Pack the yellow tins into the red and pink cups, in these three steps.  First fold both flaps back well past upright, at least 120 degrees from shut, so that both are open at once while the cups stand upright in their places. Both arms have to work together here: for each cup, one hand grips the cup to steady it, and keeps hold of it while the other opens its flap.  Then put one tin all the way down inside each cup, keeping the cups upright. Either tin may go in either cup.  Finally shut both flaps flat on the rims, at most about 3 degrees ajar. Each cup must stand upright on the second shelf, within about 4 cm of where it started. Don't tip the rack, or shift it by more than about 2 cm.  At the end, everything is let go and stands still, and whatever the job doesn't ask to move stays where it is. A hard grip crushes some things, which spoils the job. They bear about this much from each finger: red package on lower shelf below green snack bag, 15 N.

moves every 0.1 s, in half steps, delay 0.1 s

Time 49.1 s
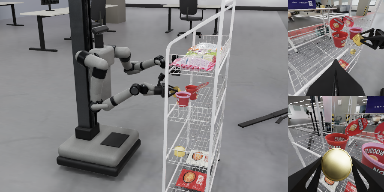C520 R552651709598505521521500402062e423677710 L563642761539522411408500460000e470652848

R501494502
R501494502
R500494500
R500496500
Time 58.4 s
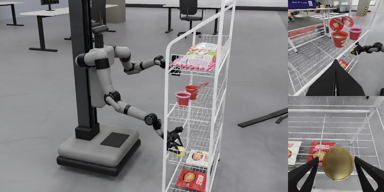C520 R557726652571566477470499405080e452660699 L563642761539522410408500460000e470652848

R502496499
R501496497
R501494497
R499496498
hold
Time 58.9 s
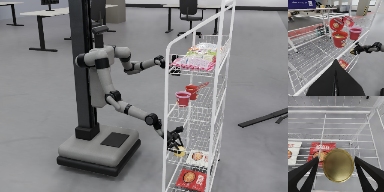C520 R557726652572566477470500405080e452660699 L563642761539522410408500460000e470652848

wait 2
R499498498500500500460
R500498500500500500460
R500498500500500500460
R500498500500500500460
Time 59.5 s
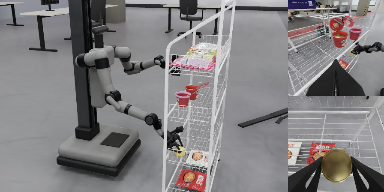C520 R557726652572566477470500405062e452660699 L563642761539522410408500460000e470652848

R500498500500500500460
R500498500500500500460
R494476502
R486454503
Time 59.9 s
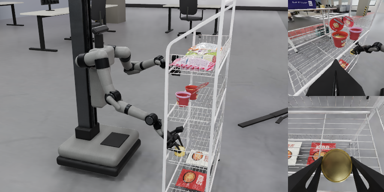C520 R557725652571566478470501405062e450661699 L563642761539522410408500460000e470652848

R460458501
R435474502
R420490507
R443508507
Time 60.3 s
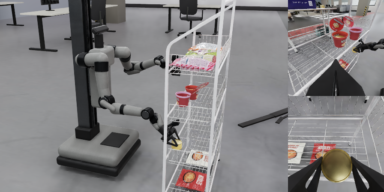C520 R547716653573565478470501405062e439668699 L563642761539522410408500460000e470652848

R450498503
R443480501499502496490
R429474504
R444494498
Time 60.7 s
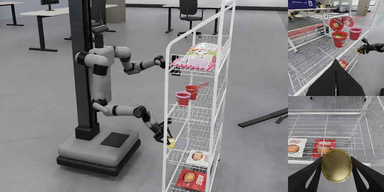C520 R537712655574564478471501404062e427673701 L563642761539522410408500460000e470652848

R439482507497500497490
R428450513496496489490
R451420524495484480490
R484422544499474479490
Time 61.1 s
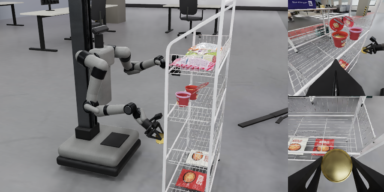C520 R525704656579558479474501404062e414676702 L563642761539522410408500460000e471652848

R507408555500470477490
R517392555499470473490
R515394548497470473490
R515396554497470473490
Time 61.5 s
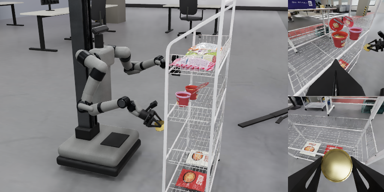C520 R528681669591541499498503400062e406675699 L563642761539522410408500460000e471652848

R512398553497470473490
R515396554499470473490
R515400541498474471490e498486475
R518402534499480468490e505486477
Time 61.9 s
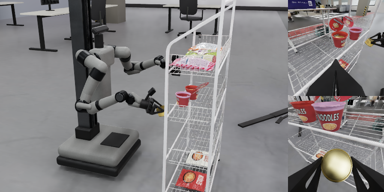C520 R531663678596523517517502401062e406673697 L563642761539522410408500460000e471652848

R519408512503490465490
R522414501506496462490
R515450495507500476490
R507484495504500492490
